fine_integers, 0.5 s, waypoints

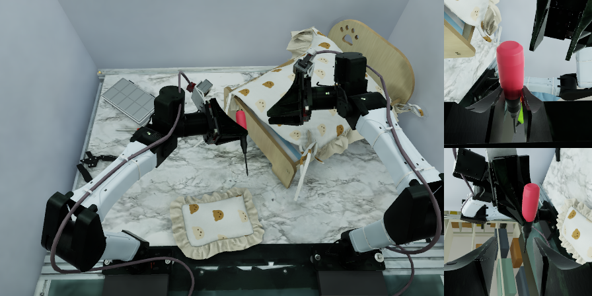R 284 -77 344, 9 98 -17, 24 -18 -95, 47. L 261 4 301, 25 -94 -22, -17 -26 95, 20. Camera -164 46 957, 50 1 -87, -1 -100 -2
28403,-7721,34387,-17399,-1473,-2539,4720,26148,410,30053,18018,217,3600,1994

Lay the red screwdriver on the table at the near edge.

28251,-7672,34340,-17445,-1466,-2474,4698,24162,-1052,32247,17113,-893,3312,0
